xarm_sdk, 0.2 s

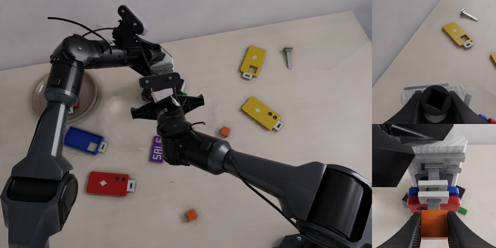R 443 -6 172, 78 -1 -62, -1 -100 0, 24. L 546 -6 208, 33 -73 -59, -92 -40 -1, 24. Camera 116 11 764, 37 -8 -92, -21 -98 0
right.set_servo_cartesian([443.4, -5.9, 172.0, 180.0, -51.4, -0.6])
right.set_gripper_position(202)
left.set_servo_cartesian([545.5, -5.7, 207.9, -178.9, -53.5, -67.2])
left.set_gripper_position(204)

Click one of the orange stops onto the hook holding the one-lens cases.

right.set_servo_cartesian([445.0, -6.1, 173.3, 180.0, -51.9, -0.5])
right.set_gripper_position(351)
left.set_servo_cartesian([544.1, -6.6, 208.0, -179.8, -53.4, -66.6])
left.set_gripper_position(465)
